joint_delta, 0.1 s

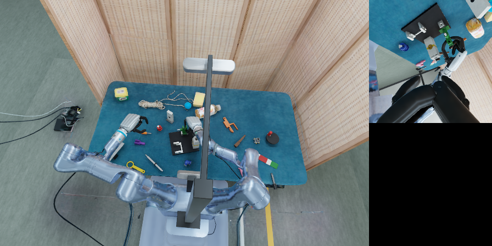R joints 56 -121 53 -75 -13 46 272, 453 53 85, -18 68 -71, 97 26 0, 15, tips -28 100 106, -50 113 131, -52 87 95, -55 85 65, -70 83 53. L joints -21 -55 -6 -101 91 68 -18, 366 274 244, 2 -82 -58, 92 -20 32, 32, tips 22 99 117, 45 121 139, 38 76 82, 48 74 63, 62 70 51. Camera -155 32 1297, 47 2 -88, 8 -100 2

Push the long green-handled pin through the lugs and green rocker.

R501499498507498497502485t500500500i500500500 L500500500500500500500505t500500499i500499500l500500500
